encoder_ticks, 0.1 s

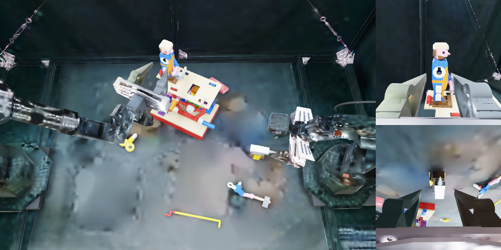R joints -25 -45 73 12 32 -20, 62 -280 82, 12 51 -85, -98 20 -1, 55. L joints 4 11 32 -67 -68 -139, 216 46 241, 89 -45 0, -45 -89 5, 40. Camera -313 -21 961, 45 -1 -89, -1 -100 1
1764,1534,2873,2182,2410,1815,55,2099,2170,2416,1280,1271,464,40

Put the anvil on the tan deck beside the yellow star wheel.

1782,1647,2889,2220,2282,1782,55,2099,2170,2416,1280,1271,464,39
